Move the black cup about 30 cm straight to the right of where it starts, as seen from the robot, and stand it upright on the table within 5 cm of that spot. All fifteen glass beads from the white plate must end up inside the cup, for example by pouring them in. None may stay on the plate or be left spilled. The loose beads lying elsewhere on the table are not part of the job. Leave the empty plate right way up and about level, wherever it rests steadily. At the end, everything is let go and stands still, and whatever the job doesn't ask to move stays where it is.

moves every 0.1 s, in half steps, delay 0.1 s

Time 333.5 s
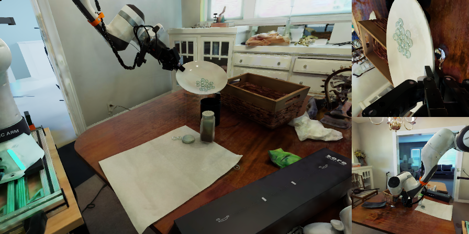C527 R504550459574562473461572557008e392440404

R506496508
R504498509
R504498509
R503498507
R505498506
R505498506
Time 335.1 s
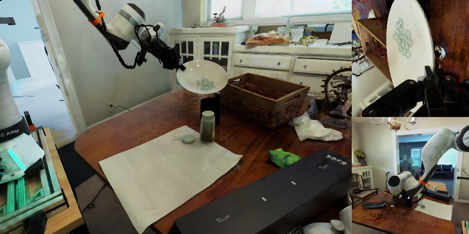C527 R505549459574562474460572557008e393440404

hold
hold
hold
R500504500
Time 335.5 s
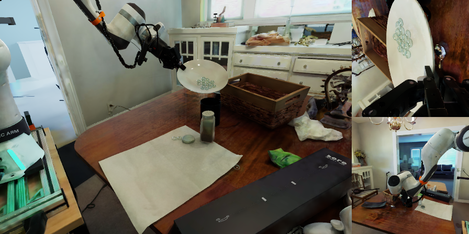C527 R505549460574562474460572557008e393440404

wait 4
R499502498504500500492
R498502496509500500492
R500500487513500500492
R500498476518502501492
R497494469518502501492
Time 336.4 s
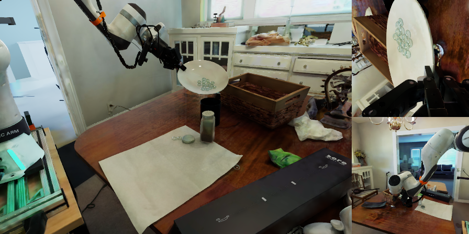C527 R506549460574563477458570558008e393440403

R492488464520504500492
R486484469518504501492
R482482475515504500492
R482482480515502500492
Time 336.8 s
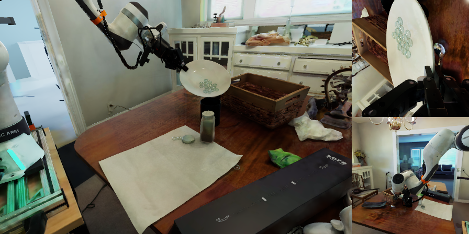C527 R508549457573565480458566562008e394439401

R481484482515502500492
R483484482513502500492
R485484481513504500492
R485484481513504500492
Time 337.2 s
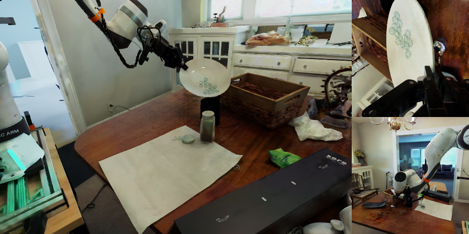C527 R508548457573566483458563565008e393438399

R485484482513504500492
R485486481513502500492
R485486481513502500492
R485486481513502500492
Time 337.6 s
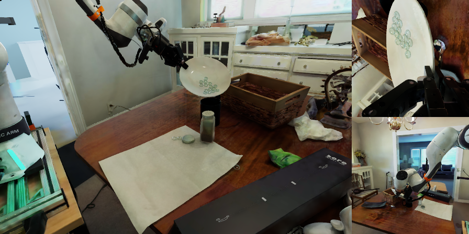C527 R508546456573567486457561567008e393437397

R485486481513504500492
R485486481515504500492
R485486482515504500492
R485486482516502501492
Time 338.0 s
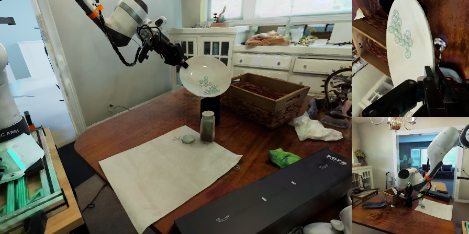C527 R508545455573568488457558570008e393436395

R485486481514502502492
R483484482514502502492
R483484482513504500492
R483482482516504501492
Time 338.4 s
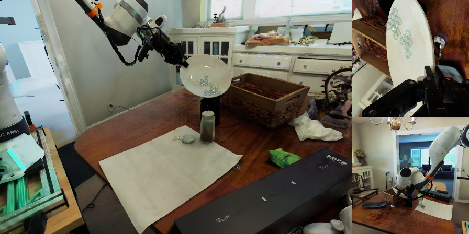C527 R508544454572569491457555572008e392435393

R484482479518502501492
R485480476521502502492
R485476472523502503492
R484474470526504504492
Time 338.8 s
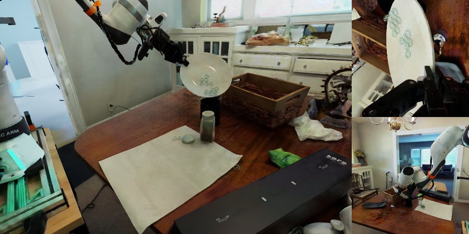C527 R508542452572569495457550575008e392434390

R482472471528504503492
R488468473532510503492
R491466476535514504492
R495464474539518504492
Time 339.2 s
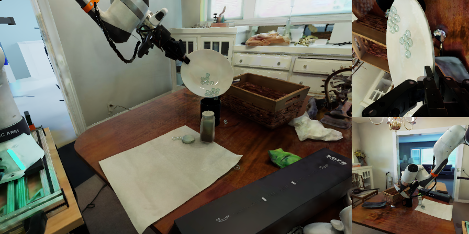C527 R510538449571570502458540581008e391433385

R496464473541520503492
R495468469541522503492
R494470468541522503492
R491474467541522503492
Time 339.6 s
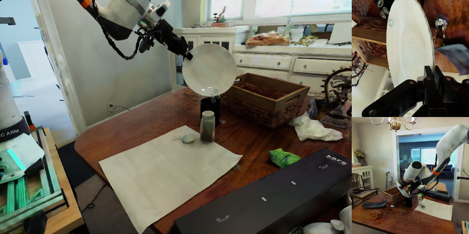C527 R512534446571570507464527589008e390432382

R491476467543522502492
R489478466542520501492
R487480466542520501492
R484486474534516502492
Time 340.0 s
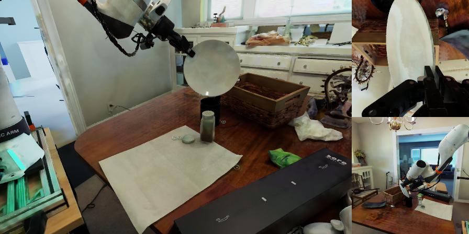C527 R514530441573567512473512596008e390431379

R482488480531516501492
R481488482529514502492
R482488484529514500492
R485488487525510502492
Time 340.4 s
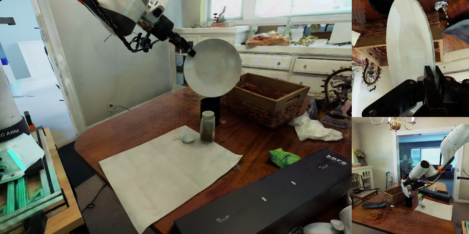C527 R514529437575565515479501598008e389431377

R487486486524510500492
R487486486526512499492
R489484485526512499492
R490486492522510501492
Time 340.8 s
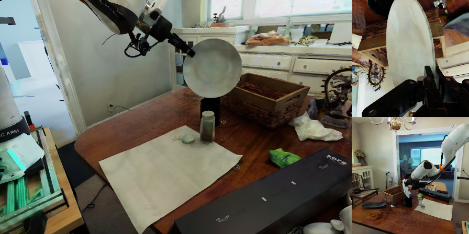C527 R513529435576563517484494598008e389431375

R490486498516506501492
R490488502514504502492
R491490504512502503492
R491490504510502502492
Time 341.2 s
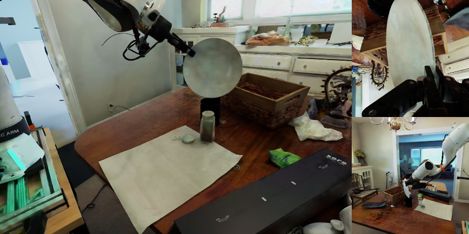C527 R513528433577562517486490598008e388430375

R491492504510502502492
R491492504510502502492
R491492504510502502492
R491492504510502502492
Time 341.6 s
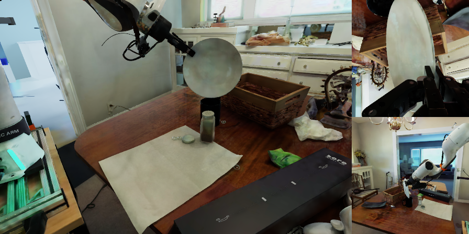C527 R513528433577562518486489598008e388430375

R491492504510502502492
R491492504510502502492
R491492504510502502492
R491492504508502503492
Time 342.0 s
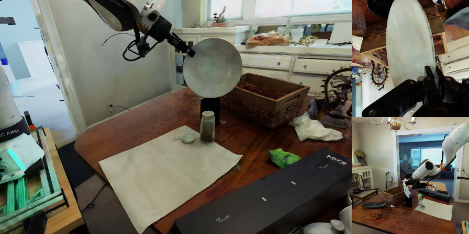C527 R513528433577561518486489598008e388430375

R488490527500502504492
R487490548492502506492
R481492575479502507492
R476502588469502510492
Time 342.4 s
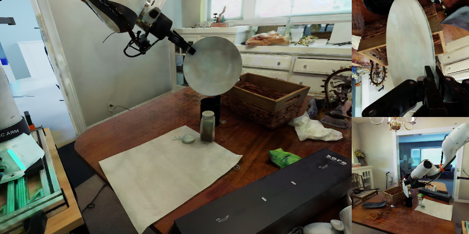C527 R514526437576563516486491599008e388430375

R472508583469502510492
R472518583466502511492
R478520582463502510492
R489518571467502509492
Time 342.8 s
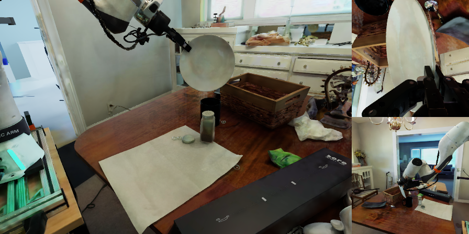C527 R511526450574567506486506599008e387431380

R491524577464502508492
R492532578460502509492
R493532567466504507492
R491540572464502508492
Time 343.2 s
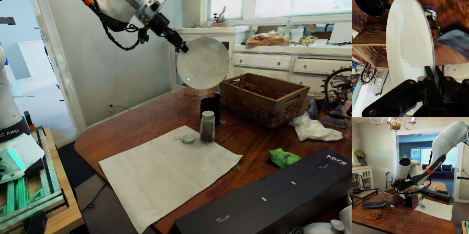C527 R508529461571570494485523596008e389433389

R490544575459502508492
R491538561464504508492
R482546561459502508492
R474554558456498509492
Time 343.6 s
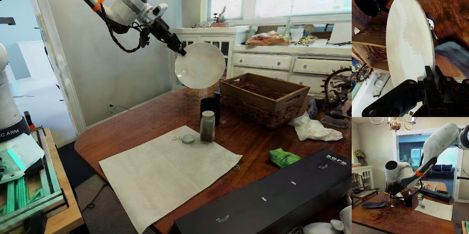C527 R506534471569571482484539591008e392438400

R457564542451494509492
R444570528450490510492
R455552512463492506492
R450550497464492508492
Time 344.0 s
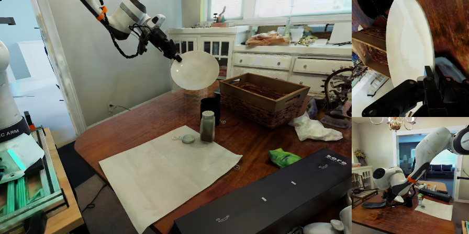C527 R501544478567568471477556579008e394444410

R446548483463490506492
R451536479467490504492
R441544477465488505492
R433548474460486505492
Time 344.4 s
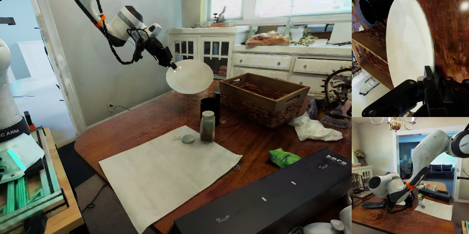C527 R494552478566566465470566568008e393447415

R441540472464488503492
R436546470462486504492
R433550469460486503492
R442540469463488501492
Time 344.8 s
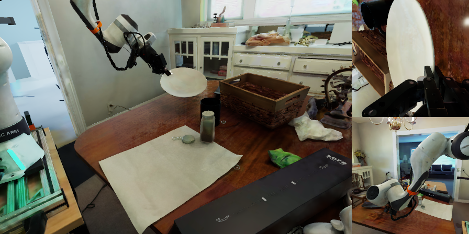C527 R486560477567563460462575555008e392449418

R445550470465488501492
R450558472468488502492
R458556471470490501492
R467562471475494498492
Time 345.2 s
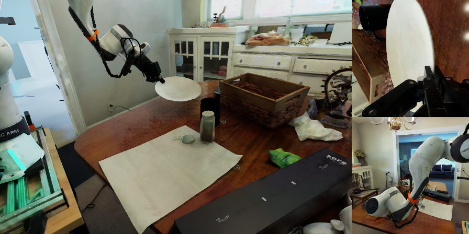C527 R479569475568560457456580541008e391452422

R475560474479496497492
R482556475482498495492
R489536481489498494492
R494528487492500493492
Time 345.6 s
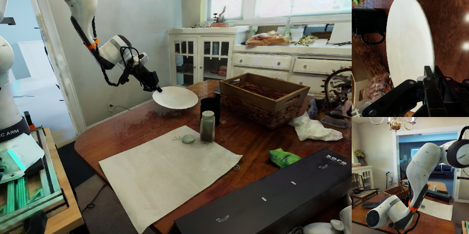C527 R475580473568558454452582532008e391457427

R498522492496502491492
R498520495498502492492
R498520495498502492492
R497516493500502491492
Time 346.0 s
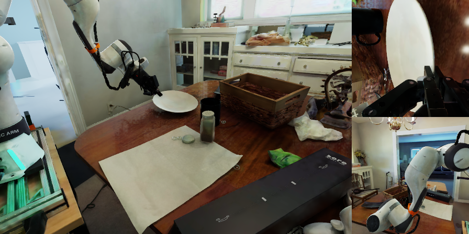C527 R475584472568557453452582530008e392460429

R497514493500502491492
R497518493501502493492
R494522492501504493492
R494526492501504493492
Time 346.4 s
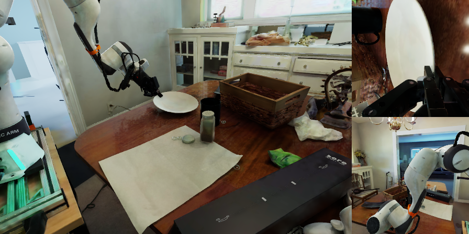C527 R475585473569556453453583529008e392461430

R494528492501504493492
R493524490499504494492
R493520490500504496492
R492516488500504496492
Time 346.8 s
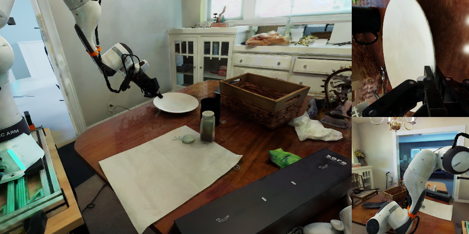C527 R475587473569555453453583529008e392462431

R492514488502504495492
R492514488502504495492
R492514488502504495492
R492514488502504495492
R492514488500504496492
R492514488500504496492
R492512488
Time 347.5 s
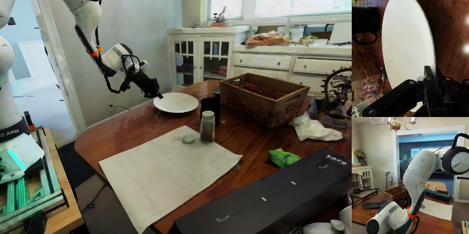C527 R475587473569555453453583530008e392463431

R492512488
R494510487
R494510487
R494510487
R494510487
R494508487
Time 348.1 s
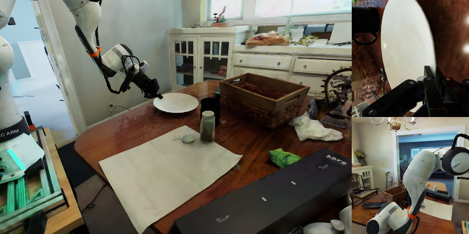C527 R475588473569555453454583530008e392463431

R495506489
R496502491
R496500491
R496500491
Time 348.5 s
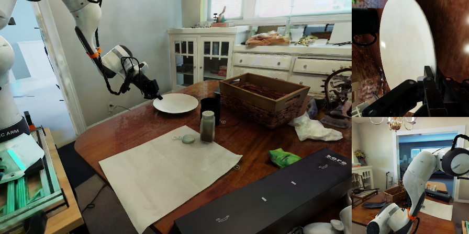C527 R475589473570554453455584530008e392464432

R496500491
R496500491
R496500491
R496500491
R496500491
R497500493
R498500495
R496498495
R496498495
R496498495
R496498495
R496498495
R496498495
R497498497
R497498497
hold
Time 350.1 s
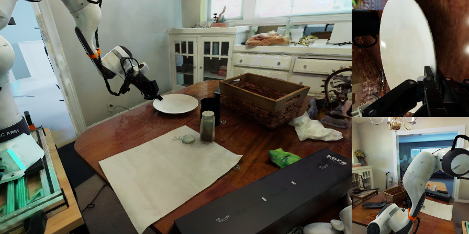C527 R475589472570553452456584530008e392464432

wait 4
R497492499501500502514
R497486499501500502507
R495484502500500500509
R495478509
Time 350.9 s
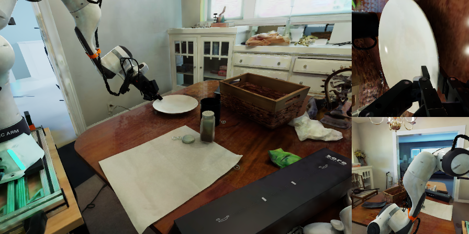C527 R474589471569554452455584530016e392464432

R484472518502498499505
R471468529
R459462536
R451458542
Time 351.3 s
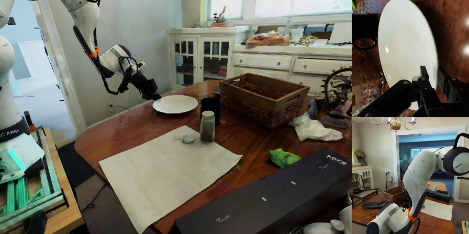C527 R472588472569554452456584531020e390462432

R451438542
R457420540
R490394518504496509506
R523376496508496518506
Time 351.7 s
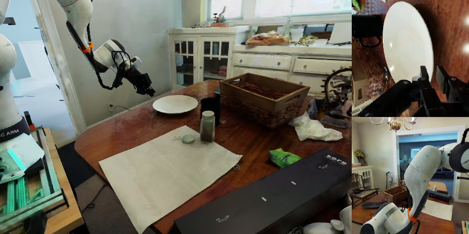C527 R465580477569554452457584532020e387458429

R557372470513494529509
R576372450518494536500
R592388440523492540508
R594400437526492543500
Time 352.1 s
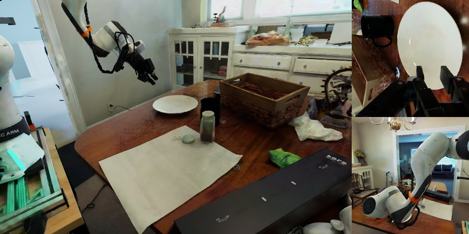C527 R472563473562564454449577538031e388448418

R588424442523490540506
R580444450519490537500
R573460458518490534500
R574474464515490533500
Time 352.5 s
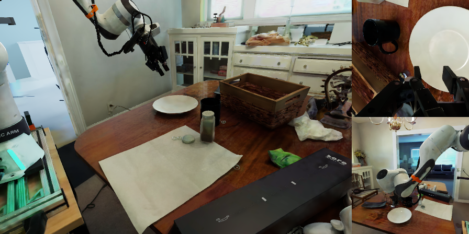C527 R485551462546580461436560548037e392440404

R581480465514490531500
R590480465513490529500
R597480467513490529506
R603482466512492527506
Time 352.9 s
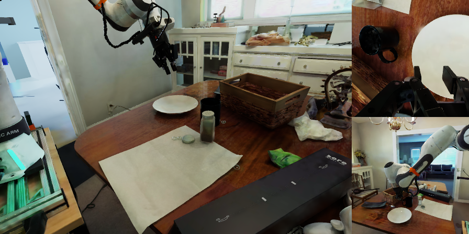C527 R493549453531589467427545552038e396439399

R606488467511492528500
R608492466509492529500
R609494463507492530500
R609494463507492530500
